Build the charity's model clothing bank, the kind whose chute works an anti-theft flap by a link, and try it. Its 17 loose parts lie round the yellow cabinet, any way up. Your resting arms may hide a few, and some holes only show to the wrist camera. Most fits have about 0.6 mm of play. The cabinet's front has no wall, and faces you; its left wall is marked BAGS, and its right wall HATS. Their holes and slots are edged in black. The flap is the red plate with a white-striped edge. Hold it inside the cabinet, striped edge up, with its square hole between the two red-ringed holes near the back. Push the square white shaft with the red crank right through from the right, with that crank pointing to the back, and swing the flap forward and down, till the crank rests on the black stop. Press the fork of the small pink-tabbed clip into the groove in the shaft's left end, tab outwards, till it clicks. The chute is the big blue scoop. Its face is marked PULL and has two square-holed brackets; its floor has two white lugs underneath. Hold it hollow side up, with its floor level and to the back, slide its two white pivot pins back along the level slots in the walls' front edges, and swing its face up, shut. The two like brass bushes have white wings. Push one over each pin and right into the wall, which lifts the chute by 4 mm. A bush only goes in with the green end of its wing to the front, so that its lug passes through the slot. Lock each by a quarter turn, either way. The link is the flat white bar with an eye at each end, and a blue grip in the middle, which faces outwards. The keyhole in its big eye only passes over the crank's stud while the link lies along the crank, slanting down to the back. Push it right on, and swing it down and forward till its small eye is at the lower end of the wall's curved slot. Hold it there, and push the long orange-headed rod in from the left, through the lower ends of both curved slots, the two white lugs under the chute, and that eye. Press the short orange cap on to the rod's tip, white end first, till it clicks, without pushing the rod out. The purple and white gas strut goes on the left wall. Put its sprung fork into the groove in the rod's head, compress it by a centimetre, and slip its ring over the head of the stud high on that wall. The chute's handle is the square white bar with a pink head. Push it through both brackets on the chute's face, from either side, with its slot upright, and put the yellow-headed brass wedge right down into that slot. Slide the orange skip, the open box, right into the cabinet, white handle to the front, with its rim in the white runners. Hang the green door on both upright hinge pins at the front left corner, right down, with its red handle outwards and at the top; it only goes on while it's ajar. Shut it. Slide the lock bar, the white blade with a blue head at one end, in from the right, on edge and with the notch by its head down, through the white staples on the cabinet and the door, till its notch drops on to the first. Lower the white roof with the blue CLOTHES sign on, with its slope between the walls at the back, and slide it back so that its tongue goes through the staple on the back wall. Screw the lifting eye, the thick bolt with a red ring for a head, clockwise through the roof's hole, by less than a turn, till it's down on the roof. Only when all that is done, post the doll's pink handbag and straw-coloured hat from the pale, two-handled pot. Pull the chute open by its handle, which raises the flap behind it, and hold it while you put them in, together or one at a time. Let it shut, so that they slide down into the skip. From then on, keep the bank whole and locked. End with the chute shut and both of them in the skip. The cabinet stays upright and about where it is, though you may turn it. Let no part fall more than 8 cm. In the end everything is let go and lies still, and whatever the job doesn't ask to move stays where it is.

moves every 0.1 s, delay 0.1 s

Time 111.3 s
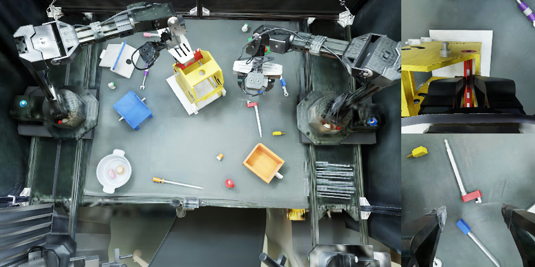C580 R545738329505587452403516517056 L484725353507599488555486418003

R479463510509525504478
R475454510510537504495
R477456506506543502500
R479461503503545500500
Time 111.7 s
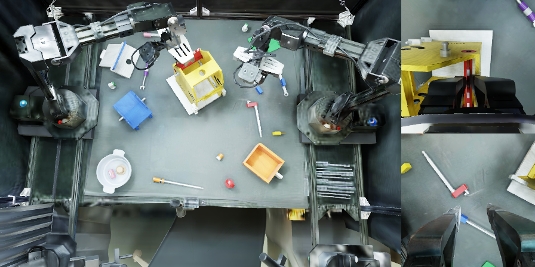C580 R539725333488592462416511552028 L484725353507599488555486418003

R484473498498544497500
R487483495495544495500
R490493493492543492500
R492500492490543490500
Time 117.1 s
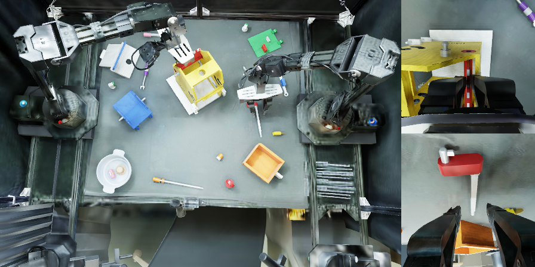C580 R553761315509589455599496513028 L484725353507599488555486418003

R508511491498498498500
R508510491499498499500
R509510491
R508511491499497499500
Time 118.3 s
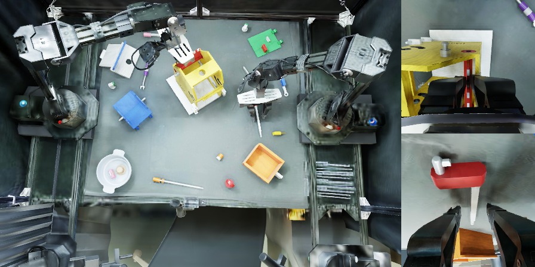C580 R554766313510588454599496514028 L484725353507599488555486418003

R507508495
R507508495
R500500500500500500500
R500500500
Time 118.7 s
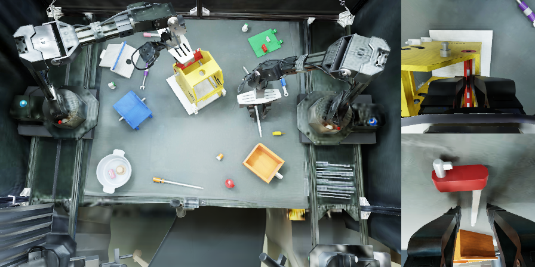C580 R554766312510588454599497514028 L484725353507599488555486418003

hold
hold
R501501500500499500473
R501501499500499500473
R501501500500500500486
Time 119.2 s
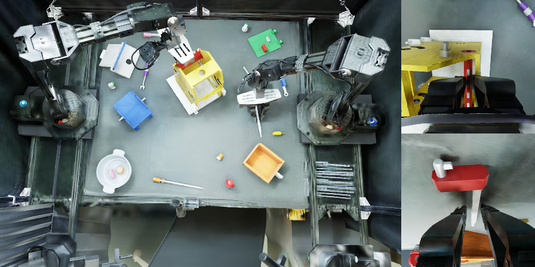C580 R554766312510588454599497514011 L484725353507599488555486418003

R501501499500500500495
R501501500500500500495
R501501500500499500495
R502501499
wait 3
R501502500
R501496500
R502489499
R500480500
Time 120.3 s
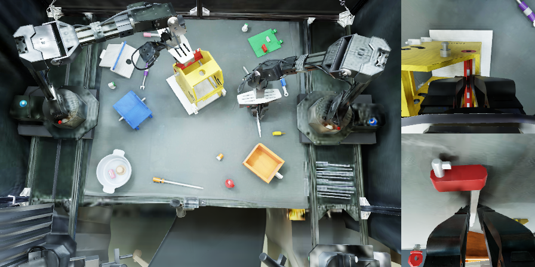C580 R554766312510588454599497514007 L484725353507599488555486418003

R499475501500501500495
R495474508500506500495
R493474514499511499495
R485477532499520499495
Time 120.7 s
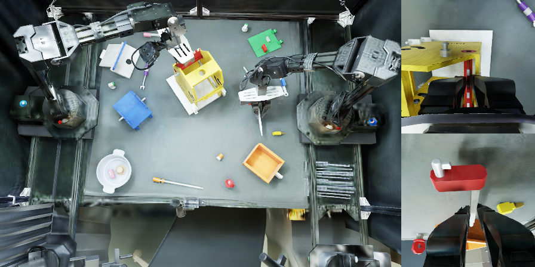C580 R554758313508588453599496510007 L484725353507599488555486418003

R479478545499526498495
R474479555499528498495
R472479559499527498495
R471480559498526498495
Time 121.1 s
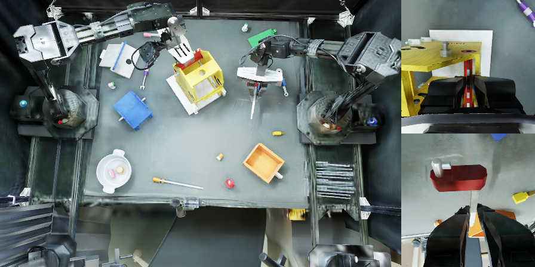C580 R547750329496587451598494480007 L484725353507599488555486418003

R471481559498525499495
R472480559499525499495
R471480560499525499495
R471480561499526499495
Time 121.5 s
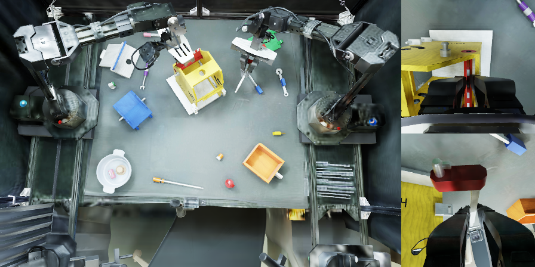C580 R537743349483587453586491450007 L484725353507599488555486418003

R471480559498527499495
R473481557498529499495
R473481554499532498495
R478488531499521499495
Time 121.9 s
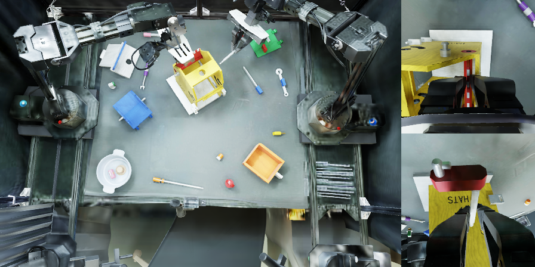C580 R527737369470586460563487424007 L484725353507599488555486418003

R480493509500509501495
R484497498
R485498493
R489498495
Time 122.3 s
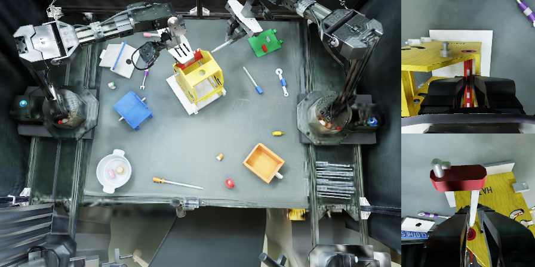C580 R522735374465586464552486416006 L484725353507599488555486418003

R493497498
R495498499
R496498499
R496498500
R496498500
R496498500
R496498500
R496498500
R496498500
R496498500
R496498500
R496497500
R496497500
R497498499
R497498500
R497498500
R497498499
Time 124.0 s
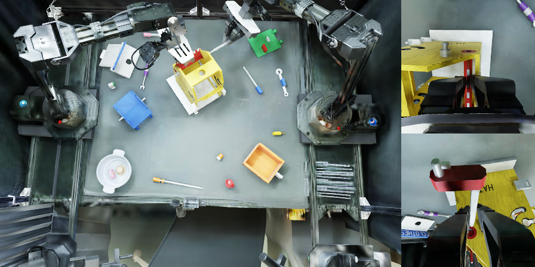C580 R521734373464586464552486416006 L484725353507599488555486418003

R498499499
hold
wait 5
R498499499
R495498498499499499495
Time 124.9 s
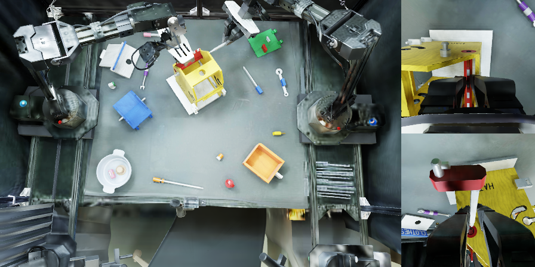C580 R520734373464586464552487416006 L484725353507599488555486418003

R494498498
R494499497
R493499497499498500495
R494499498
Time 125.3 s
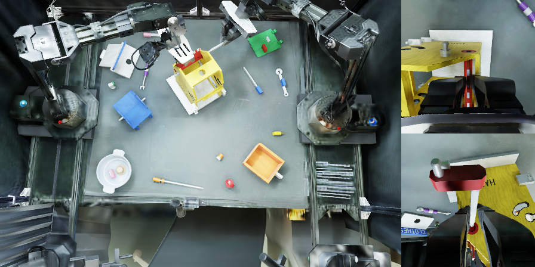C580 R518733373465586463553486416006 L484725353507599488555486418003

R496499499
hold
hold
hold
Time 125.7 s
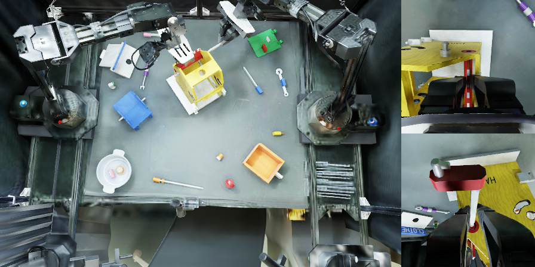C580 R516733372465586462554485417006 L484725353507599488555486418003

hold
R500499500
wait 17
R499500499
R496500497
R495500497
R495500497
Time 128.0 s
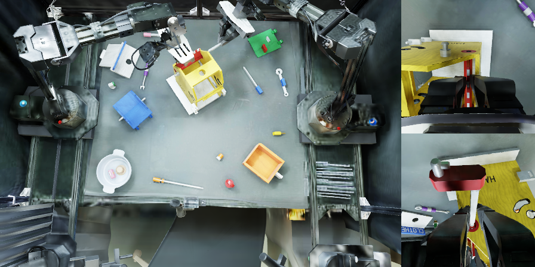C580 R516733372465586462554485417007 L484725353507599488555486418003

R495500497
R495500497
R496499498
R495500497
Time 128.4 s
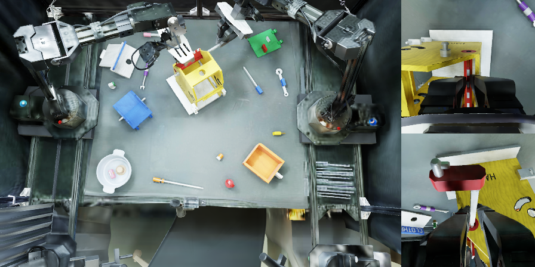C580 R514733371466586462554485417007 L484725353507599488555486418003

R494500497
R495500496
R495500497
R494499496
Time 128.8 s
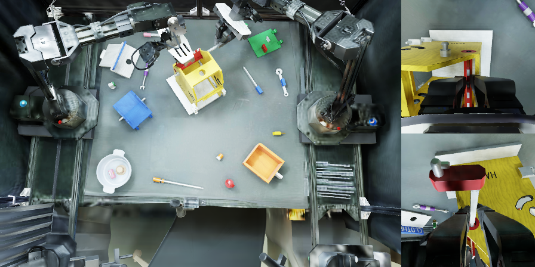C580 R513733370466586462554485417007 L484725353507599488555486418003

R495500497
R496500497
R498499498
hold
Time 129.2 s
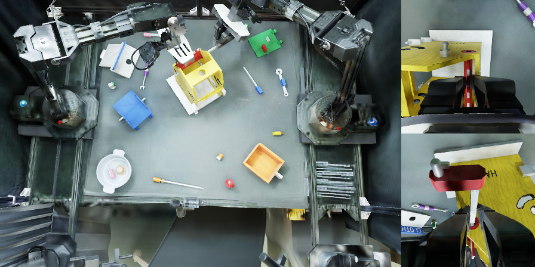C580 R512733369466586462554485417007 L484725353507599488555486418003

hold
R498499500
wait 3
R497499498
R494499497
R494500496
R494499495
R494499496
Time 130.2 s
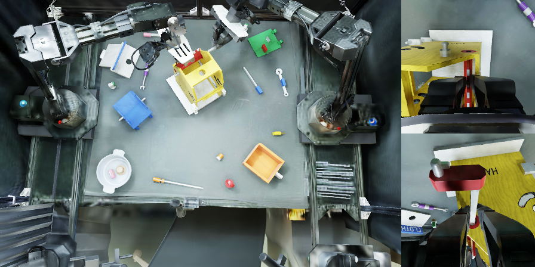C580 R510733368465586462554485417007 L484725353507599488555486418003

R495499497
R494499496
R493499496
R494499497
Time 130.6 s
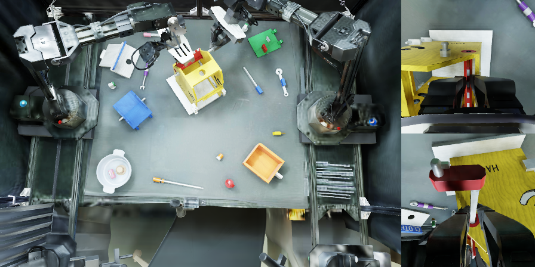C580 R509733367465586462554485417007 L484725353507599488555486418003

R493498496
R493499495
R494498496
R494499496
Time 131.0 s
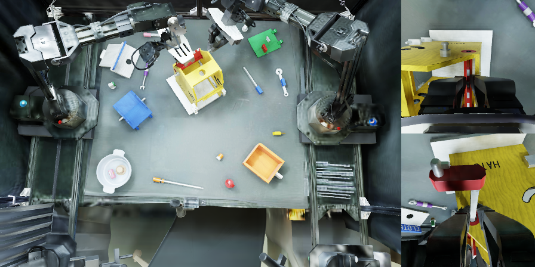C580 R507733366465586462554485417007 L484725353507599488555486418003

R494499496
R495499497
R496499498
hold
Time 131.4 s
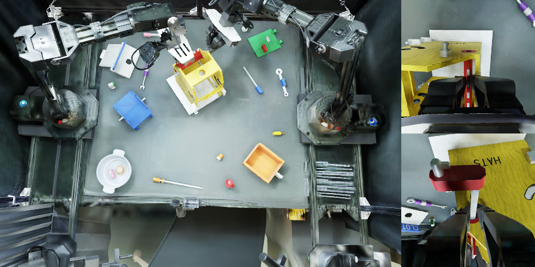C580 R505733364465586462554485417007 L484725353507599488555486418003

hold
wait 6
R500500501500500500514
R500500500500500500512
R500500499499500500509
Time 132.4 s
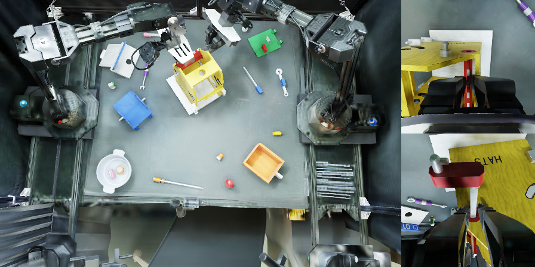C580 R504733365465586462554485417013 L484725353507599488555486418003

hold
R502502499
R502503499
R502502501
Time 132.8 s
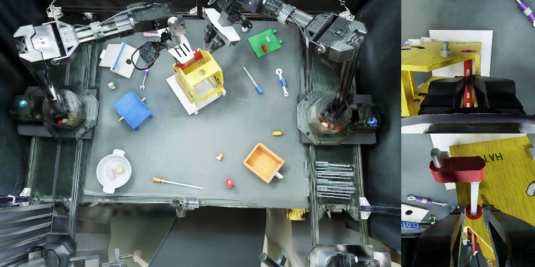C580 R504732365465585462554485417017 L484725353507599488555486418003

R502502500
R503503500
R503503500
R503503500
R503504500
R503503500
R502503500
R502504500
R503504500
R503503500
R503503499
R503504500
R503504500
R503502501
R503502499
R502503500
R502503500
R503502500
R503504500
R502503500
R502503500
R502503500
R503503499
R503504500
R503497502
R504491504
R507486513504500501483
R511483521508501502483
R513482541522502505494
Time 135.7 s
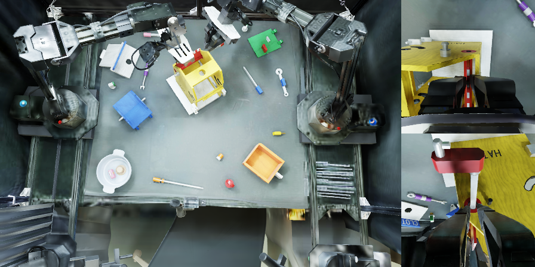C580 R504729366465586462555486417004 L484725353507599488555486418003

R512481558535503509500
R512482566544502509500
R514481569546501508500
R514475567548498507500
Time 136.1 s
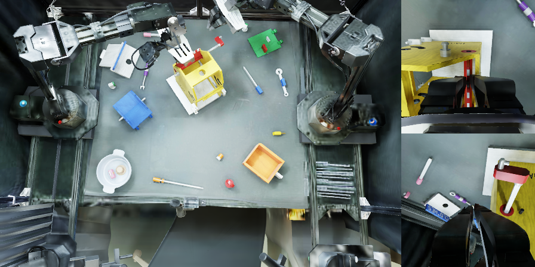C580 R506722385455589500552526419000 L484725353507599488555486418003

R514471566549496506500
R512464561549493505500
R511459556550492504500
R508454546550490503500
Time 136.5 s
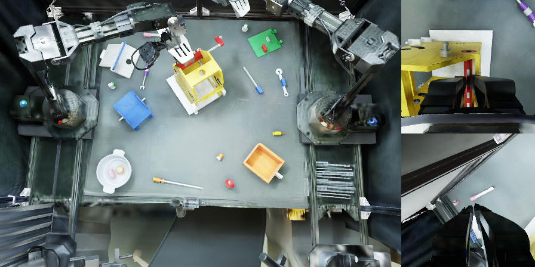C580 R508710407446571545551570450000 L484725353507599488555486418003

R505451537550488501500
R501449523549485499500
R499449514548483498500
R496453502548481498500
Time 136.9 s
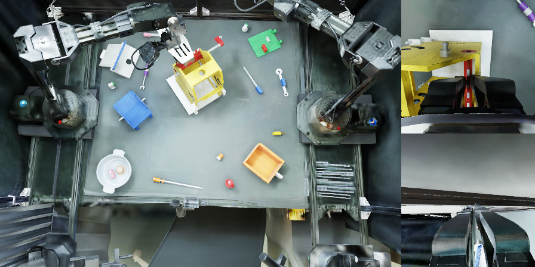C580 R507692419435534568551586506000 L484725353507599488555486418003

R494456492547480497500
R495468481546478496500
R495476472545476496500
R497492466542473494500
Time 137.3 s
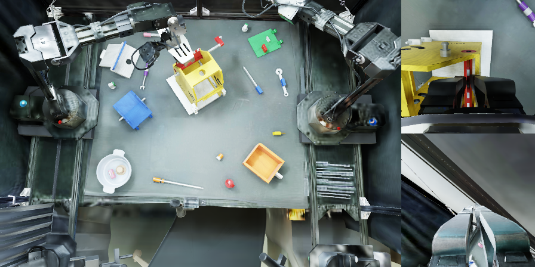C580 R503675415419498558543565563000 L484725353507599488555486418003

R499506463540472493500
R503532463534470491500
R507549465530469490500
R513564469522470489500
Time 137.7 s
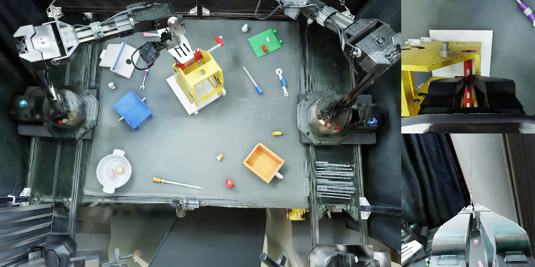C580 R501675401404484521517523596000 L484725353507599488555486418003

R517570473515471489500
R522570476508473490500
R524569478505475492500
R529565480501477494500
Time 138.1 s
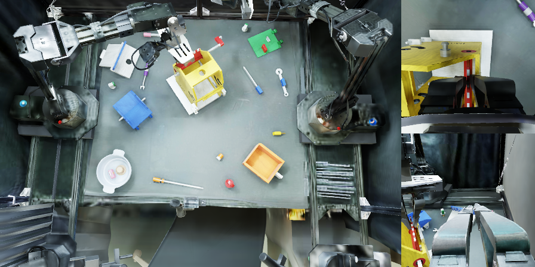C580 R506698391401495484484505599000 L484725353507599488555486418003

R532564480498477494500
R535561480495478495500
R537556480494479496500
R531546481493483497500
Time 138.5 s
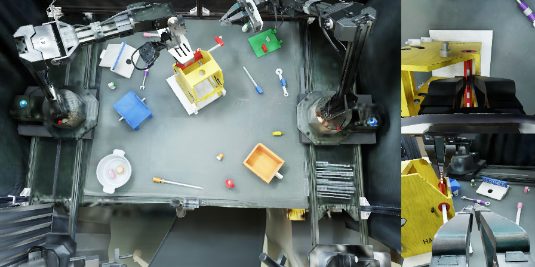C580 R515719383410501457457509590000 L484725353507599488555486418003

R525538481493486498500
R512522486496492499500
R503511491498497500500
R500504495
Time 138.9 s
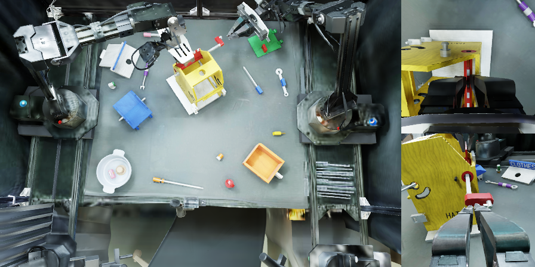C580 R522730378417500444445515582000 L484725353507599488555486418003

R500502497
R501503497
R501503498
R502502497
R502502497
R501502497
R501502497
R501502497
R502502497
R502502498
R502502498
R502502498
R502502497
R502501498
R502502497
R502502497
R502502497
R502502498
R502502497
R502502497
R502502497
R502502498
R502502497
R502501498
R499502495
R497502494
R497502494
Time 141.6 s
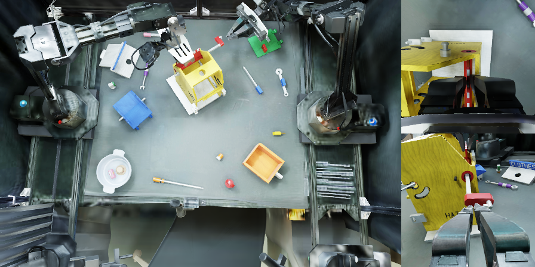C580 R521731377417500444445515582000 L484725353507599488555486418003

R497502493
R496502493
R497502493
R496501492
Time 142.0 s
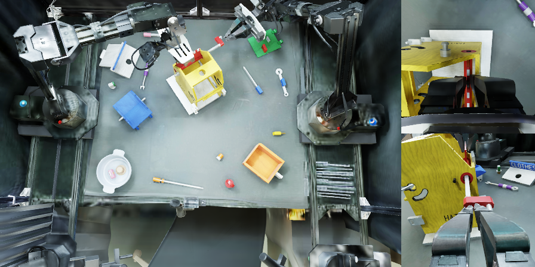C580 R519731376417500444445514582000 L484725353507599488555486418003

R497502492
R498502493
R497502492
R497502492
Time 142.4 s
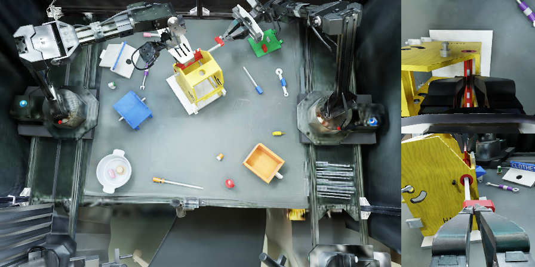C580 R517731375417500444445514582000 L484725353507599488555486418003

R498501492
R497502491
R495501489
R495501488
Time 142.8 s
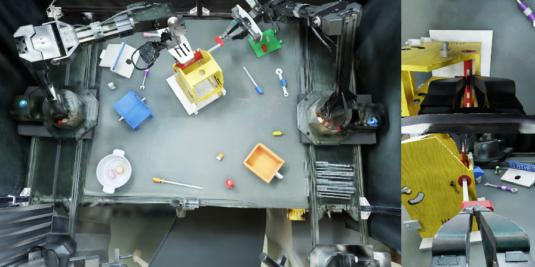C580 R516731376416500445446514583000 L484725353507599488555486418003

R500500500500500500500
R500500500
hold
R501501498
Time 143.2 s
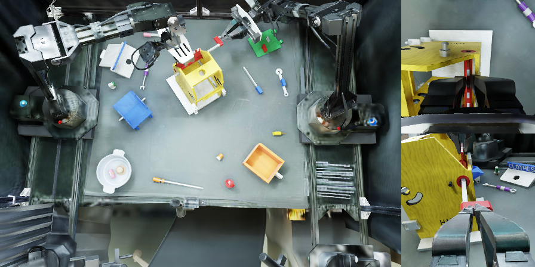C580 R516731376416500446446514583000 L484725353506599488555486418003

R500501498
R498501497
R496501495
R495501495
R493500493
R491501492
R500500500500500500500
R500500500
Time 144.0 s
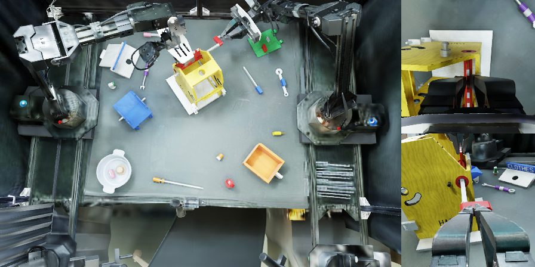C580 R515731376416500446447513584000 L484725353506599488556486418003

hold
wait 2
R506501500
R511501502498500501500
R515497505499500501540
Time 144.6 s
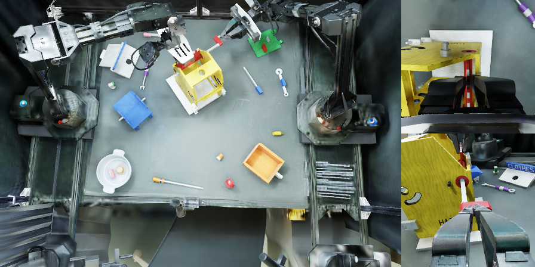C580 R515730376416500445446513583000 L484725353506599488555486418003

R519494509500501502540
R505476515504505504540
R489457517509507507533
R476441516514509510520
